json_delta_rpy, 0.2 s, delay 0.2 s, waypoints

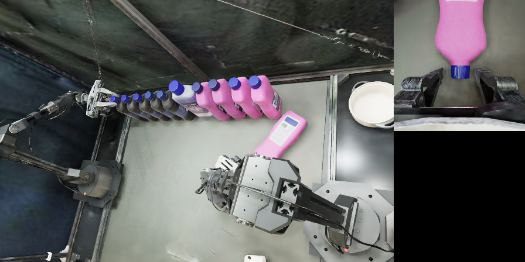R 113 -209 17, 29 -19 -94, -55 -84 1, 54. L 316 324 186, 0 -97 -25, -100 0 0, 25. Camera 0 -500 823, 24 54 -81, 16 -84 -51

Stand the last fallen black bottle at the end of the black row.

{"right": {"position": {"x": 2.1, "y": -3.4, "z": -0.9}, "rotation": {"roll": 0.2, "pitch": 0.2, "yaw": -0.7}, "grip": 1.00}, "left": {"position": {"x": -1.8, "y": 1.8, "z": -1.5}, "rotation": {"roll": 0.2, "pitch": 0.0, "yaw": 0.3}, "grip": 0.00}}
